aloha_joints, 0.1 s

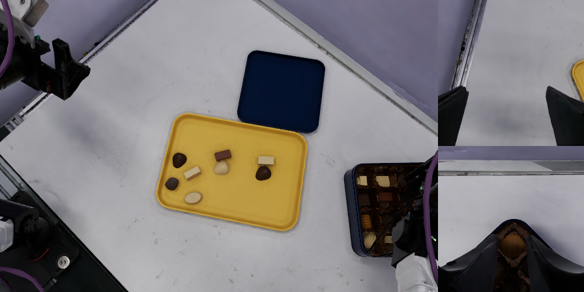R joints 10 136 104 2 10 6, 636 -214 73, 87 -2 -49, -2 -100 0, 30. L joints 28 58 52 -27 14 9, 293 421 223, 84 17 -51, 20 -98 0, 86. Camera 247 -6 762, 19 20 -96, 68 -73 -2
[0.488, 1.005, 0.909, -0.466, 0.245, 0.150, 1.00, 0.179, 2.379, 1.817, 0.035, 0.177, 0.097, 0.34]

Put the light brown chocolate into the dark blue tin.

[0.488, 1.005, 0.909, -0.466, 0.245, 0.150, 1.00, 0.177, 2.379, 1.817, 0.039, 0.184, 0.099, 0.22]
